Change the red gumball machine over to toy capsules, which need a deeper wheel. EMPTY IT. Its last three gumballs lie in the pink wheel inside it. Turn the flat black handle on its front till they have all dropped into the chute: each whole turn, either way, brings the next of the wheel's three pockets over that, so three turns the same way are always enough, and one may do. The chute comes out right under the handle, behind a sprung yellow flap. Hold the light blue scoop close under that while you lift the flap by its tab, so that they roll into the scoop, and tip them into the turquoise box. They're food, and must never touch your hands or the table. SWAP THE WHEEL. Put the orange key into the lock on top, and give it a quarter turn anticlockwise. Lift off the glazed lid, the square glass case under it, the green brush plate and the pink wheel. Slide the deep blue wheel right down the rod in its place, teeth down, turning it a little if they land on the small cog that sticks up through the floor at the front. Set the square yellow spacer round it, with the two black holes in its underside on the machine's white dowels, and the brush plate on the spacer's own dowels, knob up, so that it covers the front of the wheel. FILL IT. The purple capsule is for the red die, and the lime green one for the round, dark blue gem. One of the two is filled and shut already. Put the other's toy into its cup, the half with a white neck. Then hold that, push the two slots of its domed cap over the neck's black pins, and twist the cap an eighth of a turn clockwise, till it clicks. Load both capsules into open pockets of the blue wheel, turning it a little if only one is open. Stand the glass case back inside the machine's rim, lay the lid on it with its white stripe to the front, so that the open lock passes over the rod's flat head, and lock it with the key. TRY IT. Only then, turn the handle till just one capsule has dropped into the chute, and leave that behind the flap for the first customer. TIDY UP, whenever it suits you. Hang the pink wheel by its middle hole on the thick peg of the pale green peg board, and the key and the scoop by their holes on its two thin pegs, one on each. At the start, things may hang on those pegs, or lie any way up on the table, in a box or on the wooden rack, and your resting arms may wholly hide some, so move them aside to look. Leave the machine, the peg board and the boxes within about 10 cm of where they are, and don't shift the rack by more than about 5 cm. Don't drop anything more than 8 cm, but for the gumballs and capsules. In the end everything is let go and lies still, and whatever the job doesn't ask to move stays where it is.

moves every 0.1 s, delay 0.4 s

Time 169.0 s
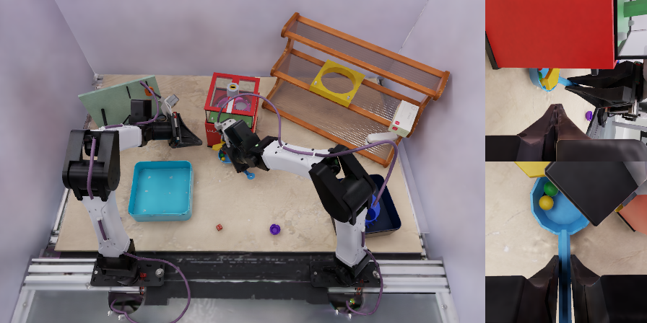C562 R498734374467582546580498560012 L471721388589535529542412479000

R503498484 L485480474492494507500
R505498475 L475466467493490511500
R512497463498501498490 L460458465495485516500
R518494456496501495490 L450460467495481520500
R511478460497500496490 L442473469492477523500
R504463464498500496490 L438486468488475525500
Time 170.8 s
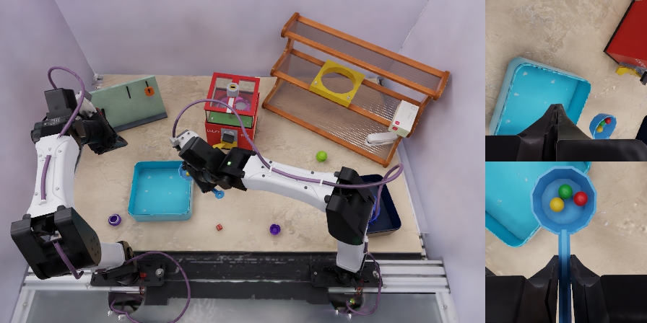C562 R472708345457580542570501571012 L417694369515580558580455541000

R474501485472498516490 L479494494499490508500
R489497493465499519490 L484495496500492506500
R499493503462500521490 L487495496500493504500
R503493507460500522490 L488495497500494504500
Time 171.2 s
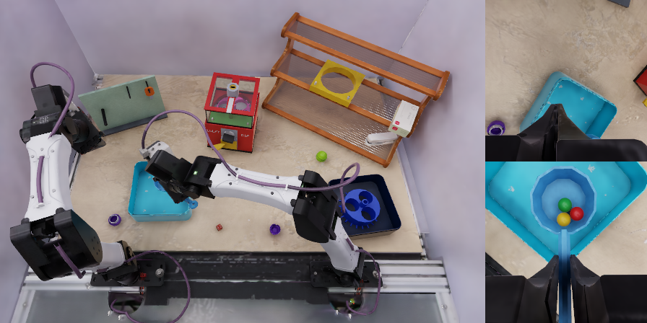C562 R453711337453581535568507573012 L404692367490583555577471556000

R504492501459499523490 L489495497501494504500
R501487495459497525490 L489495497501494504500
R499484493460496527490 L491496497501495503500
R499483495460495527490 L493496498501497502500
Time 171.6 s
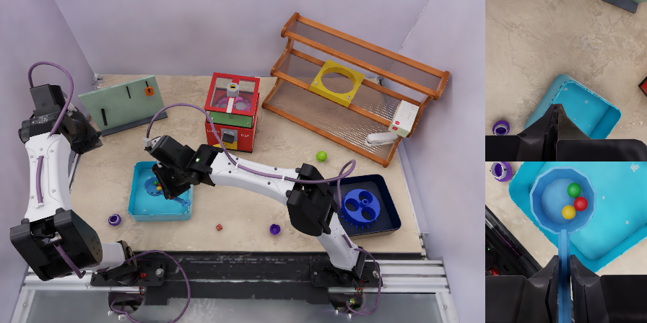C562 R450712338442580513565536567012 L403691367488583555577473558000

R500484498460495527490 L497496499
R501486501460495527490 L499497500
R505495500461495523490 L501498501
R508501499463495520490
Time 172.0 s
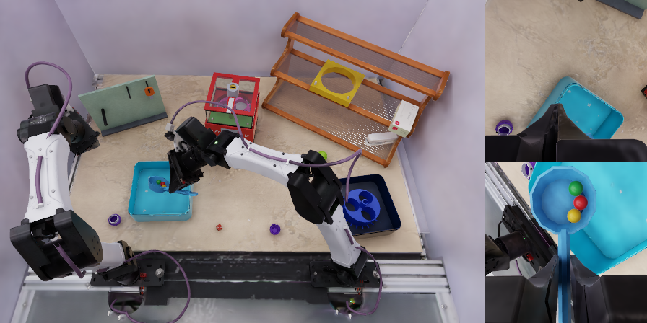C562 R452711341424564485553573543012 L400691366484583554575475561000

R509503497470495516490
R509503496475496512490
R509502495482496508490
R509503495487497505490
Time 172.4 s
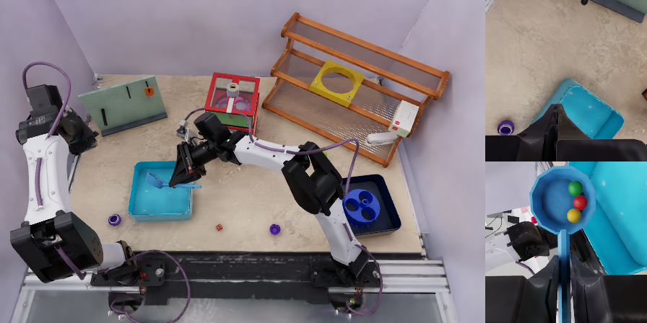C562 R452712344413537468535593513012 L400690366483582554575475562000

R509503496492497503490
R509504497494498501490
R509505498495498500490
R509507498495498499490
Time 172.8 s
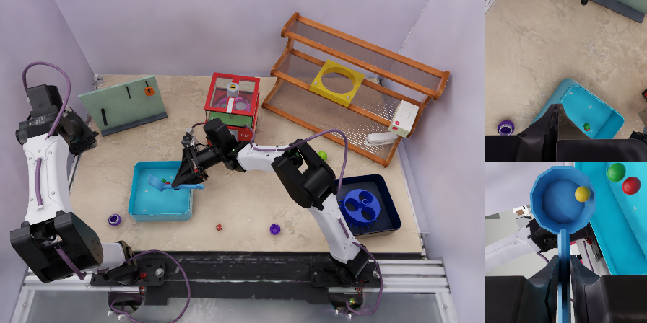C562 R453713344411523461526596495012 L400690366483582554575475562000

R509508497495498498490
R509508497495499498490
R507508498496499498490
R505506498497499499490
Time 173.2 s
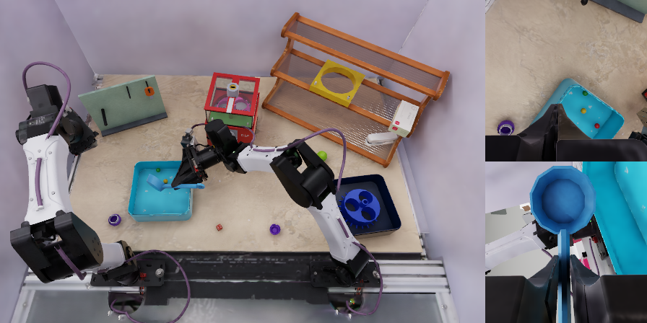C562 R453712344410520460524597494012 L400690366483582554575475562000

R502502499
hold
hold
hold
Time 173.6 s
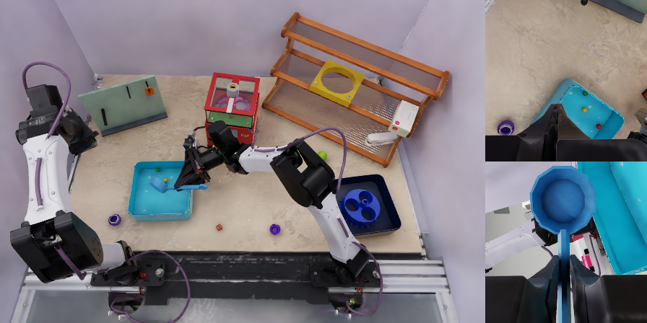C562 R455715343411520459526596491012 L400690366483582554575475562000

hold
R503503498502501493490
R507508495504501486490
R507489494512500484490
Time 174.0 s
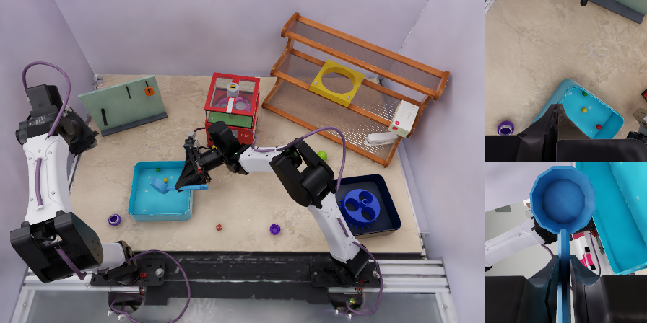C562 R455715343411519458525596490012 L400690366483582555575475562000

R504463496521499487490
R504440504540494503490
R509430510555488517490
R522456512561484521490
R531486514561483520490
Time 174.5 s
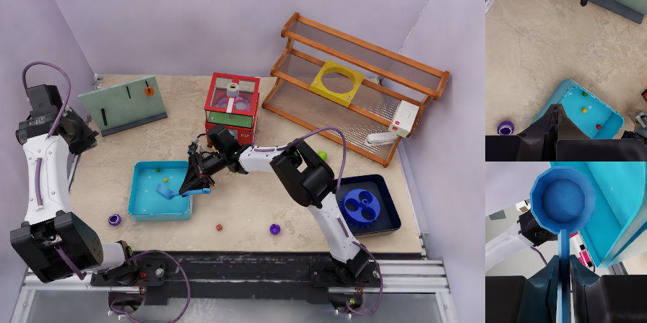C562 R458720342415533458540591491012 L400690366483582555575475562000

R538509519560483517490
R543521521560484515490
R542521520561482515490
R539516519563481516490
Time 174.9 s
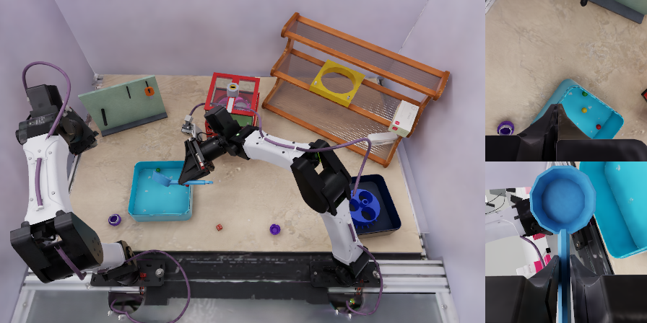C562 R460704344414535464523591534012 L400690366483582555575475562000

R536511519564479517490
R534511521565479517490
R530517521558482515490
R527522519549486513490
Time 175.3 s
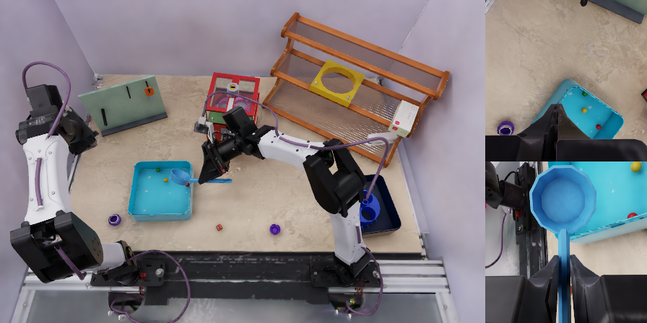C562 R473713349414540469504566575012 L400690366483582555575475562000

R517527514534491508490
R508528510523494505490
R499524508515496503490
R498527506509498501490
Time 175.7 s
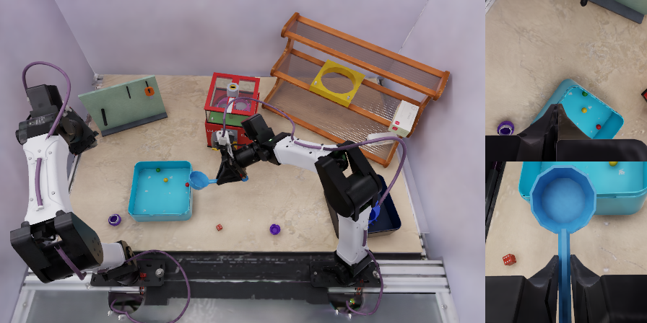C562 R486723352413543475480517597012 L400690366483582555575475562000

R500527503505499499490
R501522501504500499490
R500514502504500499490
R500510502503500499490
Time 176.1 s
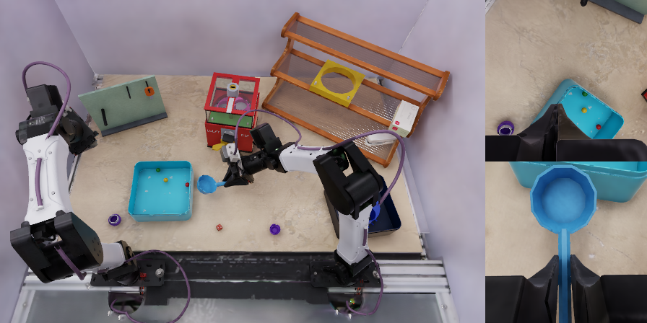C562 R488730354412542477476502597012 L400690366483582555575475562000

R499506503503500499490
R500505502
R500504502
R500504501
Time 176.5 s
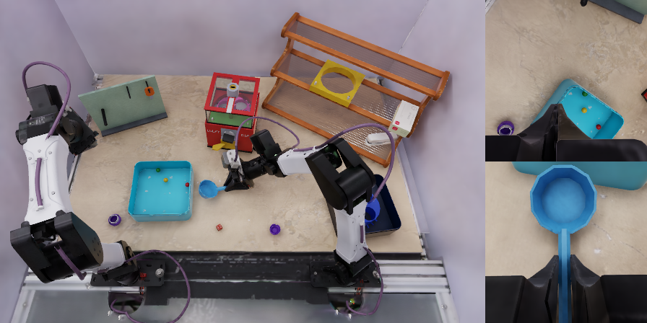C562 R489737353412542477475502597012 L400690366483582555575475562000

R501504501
R501504501
R501504500
R501503499
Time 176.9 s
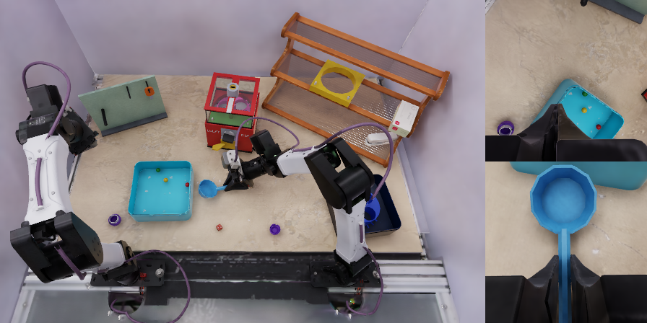C562 R489737354412542477475501597012 L400690366483582554575475562000

R501502499
R500502498
R500501497
R500501497
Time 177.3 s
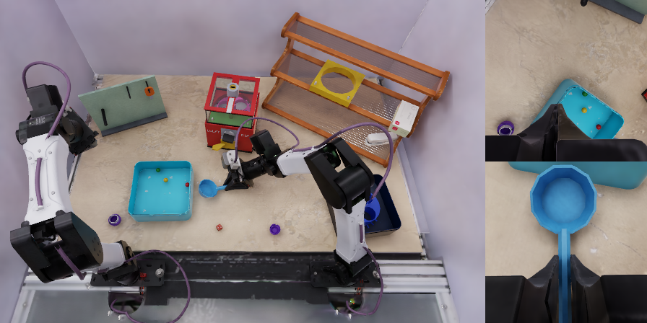C562 R489738354413543478475499597012 L400690366483582554575475562000

R500501498
hold
hold
hold
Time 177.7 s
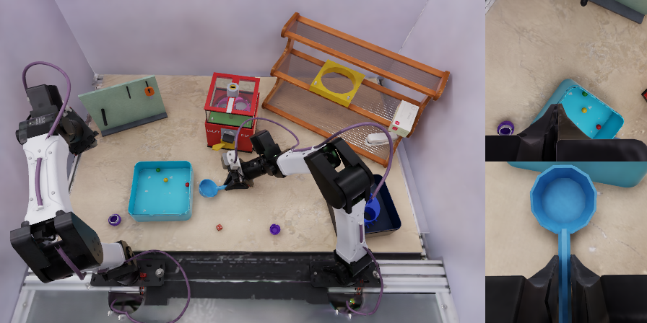C562 R489738354413544479475498597012 L400690366483582554575475562000

hold
hold
R500499500500500500534 L500500500500500500540
R500499500500500500534 L500500500500500500540
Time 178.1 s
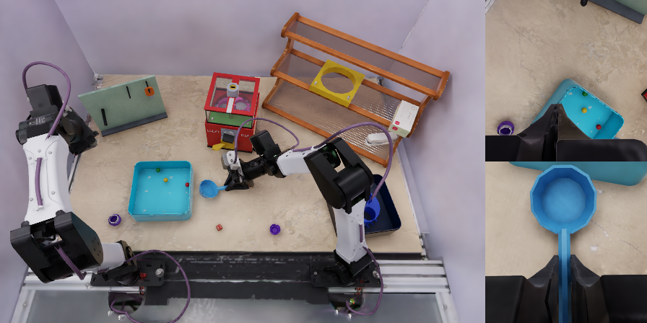C562 R489738354413544478475499597012 L400690366483582554575475562000

R500499500500500500530 L500500500500500500538
L500500500500500500507
hold
hold
hold
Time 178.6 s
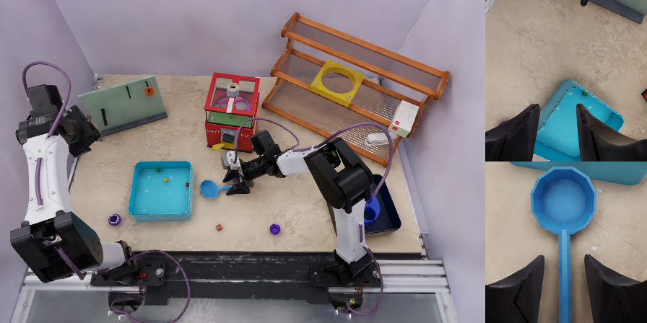C562 R489738354413544478475499597043 L400690366483582554575475562040

hold
R510496495497498499500 L508501495499499501500
R519493489495496497500 L517503490497498502500
R533483500497502494500 L541508485495507504500
R545470516499510491500 L562513480493515506500
R563461521501521485500 L576522475490525508500
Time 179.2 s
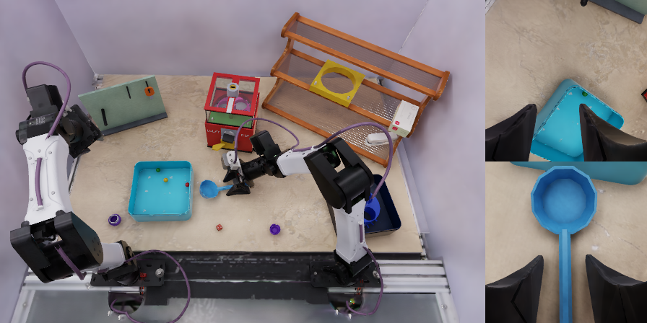C562 R489739354413545478475500597044 L400690366483582554575475562045

R575457520504527481500 L577528474487531510500
R582458512505531477500 L573534476484536512500
R586464506503534474500 L570538478483540515500
R587470506501537473500 L567544479481546517500
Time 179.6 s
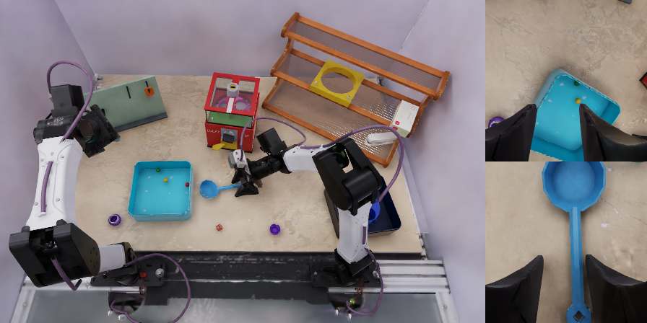C562 R500734356416551482482506598044 L418691365488582556585480548045

R589473506500538473500 L566546479480550519500
R590474506500539473500 L562544481479554520500
R590471507501540473500 L562538484480557520500
R589464511503540473500 L561534486480560519500
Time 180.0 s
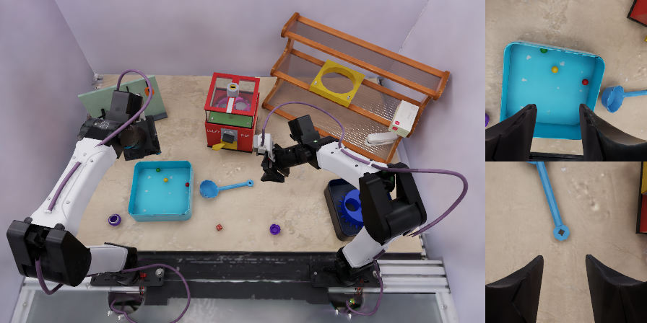C562 R520720361424564508508497600044 L442698362501587549598490515045

R588455516506540474500 L559534484479563519500
R585452517508538476500 L556535484478561519500
R583453516508537477500 L553534485478559518500
R571458513507532481500 L544529487481549515500
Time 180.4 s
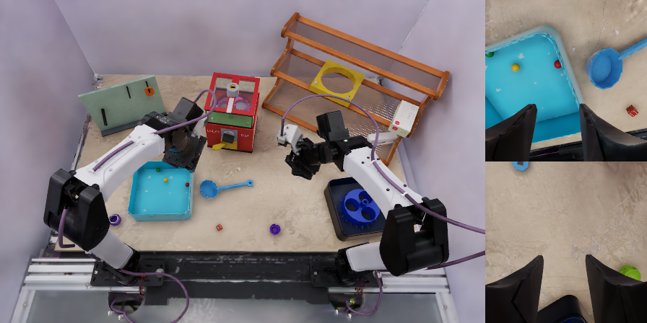C562 R545712363449580532540489591044 L465712359506596528592505462045

R560462512507528484500 L535523488484540513500
R543471509506520489500 L519513489489527510500
R530479508505515493500 L509506491492517507500
R519486506503510496500 L497501489493510506500
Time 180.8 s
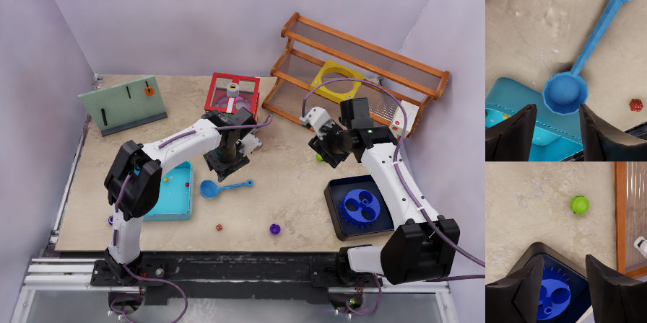C562 R571698368486585551566470569044 L491726359501600508549506413045

R512489506503507497500 L491498489494506505500
R509490506503506498500 L490498488494504505500
R508490506504505499500 L490499488494503505500
R507489507504505499500 L491499488495502505500
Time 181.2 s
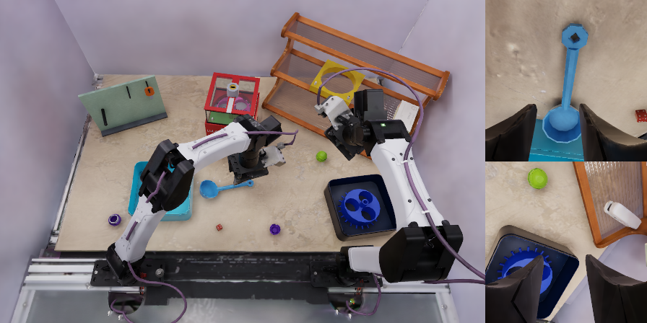C562 R580693370500584554571462559044 L500730360498600503530504405045

R507489507504504499500 L491499489495502504500
R506490506504504499500 L493500490495502504500
R504494504503503499500 L495501492496501503500
R502498503 L497501494498501502500
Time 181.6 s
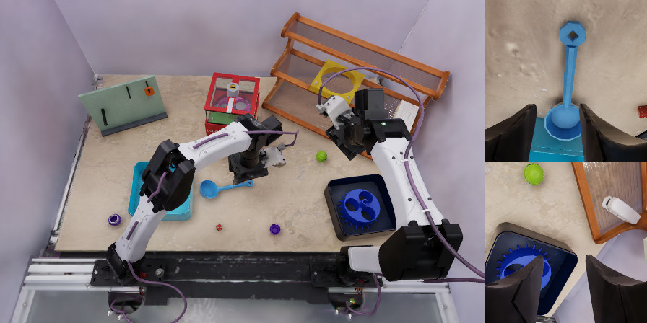C562 R580693370501584554572462558044 L499730360497600503528503404045

R501498503 L499501497
R500498503
R499498503
R499498503
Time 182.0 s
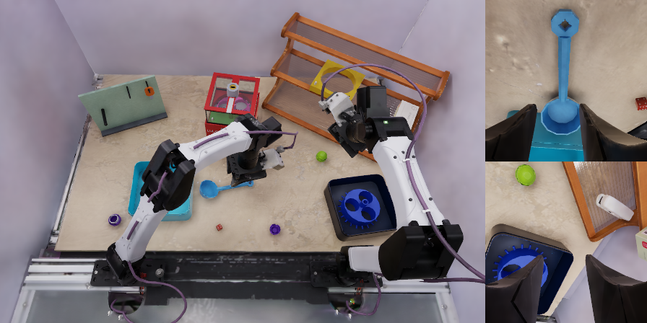C562 R582691371504583556573460555044 L497730357493600499526500404045

R499499502
hold
hold
hold
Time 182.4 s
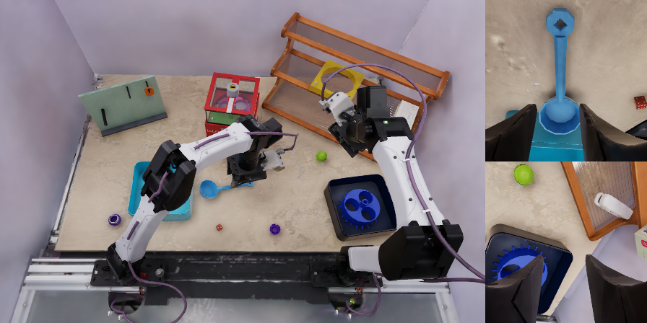C562 R582690371504583556573459554044 L498730357493600498526500403045

hold
hold
L500498501
L500498501
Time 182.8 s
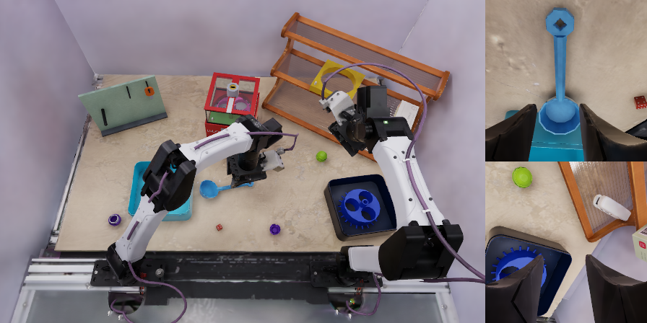C562 R582690371504582557573459554044 L497730357493600498526500403045

L500498501
L500498501
L501498501
L501498502
L498507501501500499490
L496515500501501499490
L495519500501501500493
L497515502
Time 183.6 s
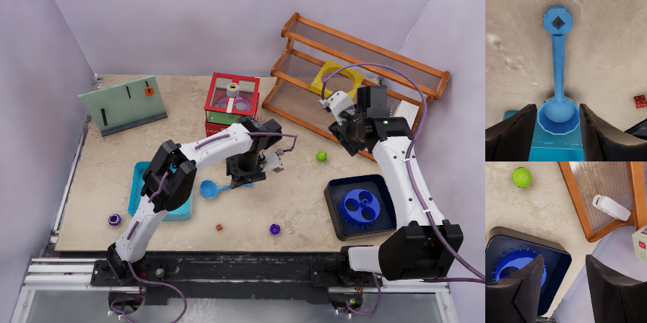C562 R582690372504582557573459554044 L497731356492600498526500403045

L501510505503501497500
L500509505503501497500
L500507504502501498500
L500504505502501498500
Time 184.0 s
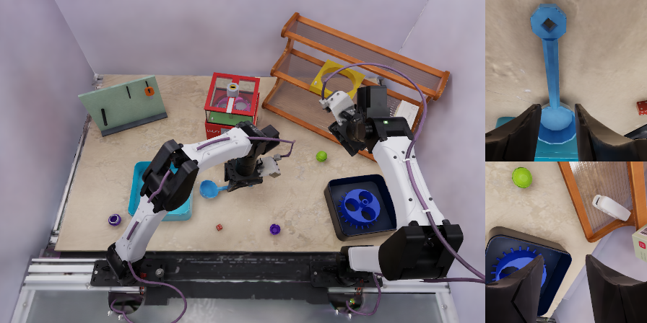C562 R582690372504582557573459554044 L495736354491599496525499403035

L500503505503500498500
L498504504
L498503503
L500499505
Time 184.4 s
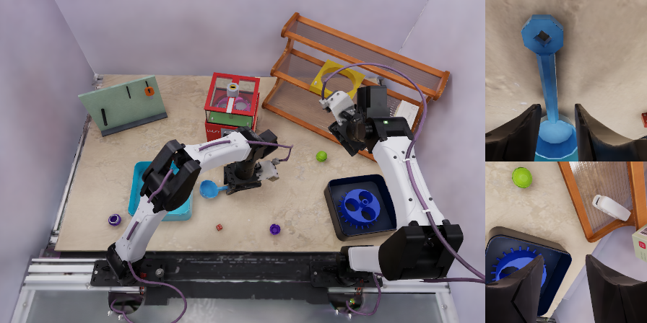C562 R582690372504582557573459554044 L494740354491600497524499403035

L501496506
L500496506
L500496505
L500496505
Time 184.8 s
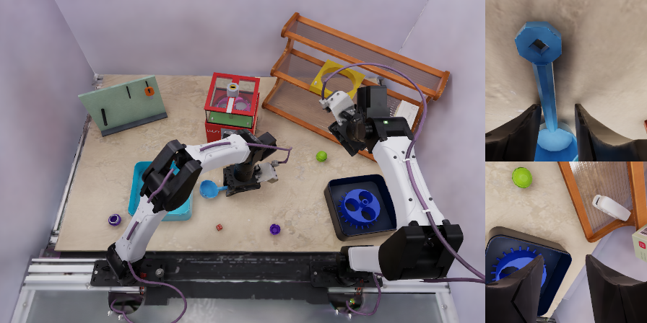C562 R582690372504582557573459554044 L494743354491600497524499403035

L499496505
L498496504
L498498503
L498499501
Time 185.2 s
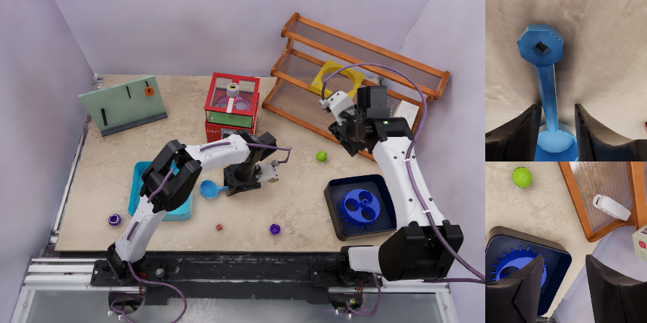C562 R582690371504582557573459554044 L494743354492600497524499403035

L498501500
L499501500
hold
hold
